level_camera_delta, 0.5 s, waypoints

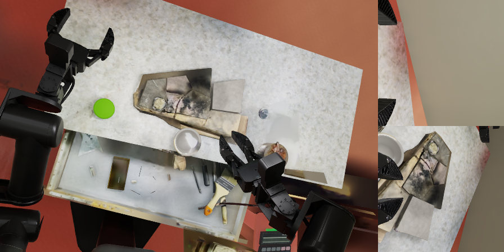R 280 695 -16, -23 70 67, 93 -3 36, 28. L -91 758 313, 34 29 90, 93 4 -36, 105. Camera 860, 23 97 3, 97 -23 0

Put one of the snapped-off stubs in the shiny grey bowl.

R392605370442480475499
